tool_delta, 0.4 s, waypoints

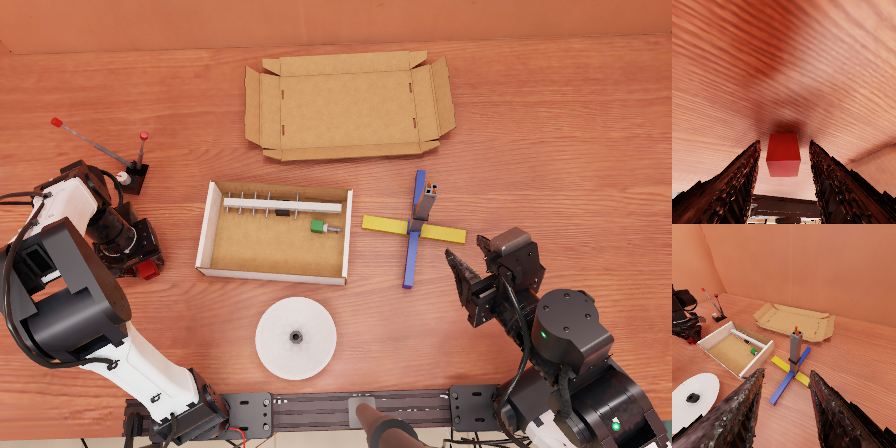R 174 633 177, -43 35 83, 89 3 45, 44. L -365 865 218, 11 98 -19, 89 -1 46, 49. Camera 885, -1 95 33, 100 1 0

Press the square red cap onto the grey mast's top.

R502511499492501499501 L500500500500500500451
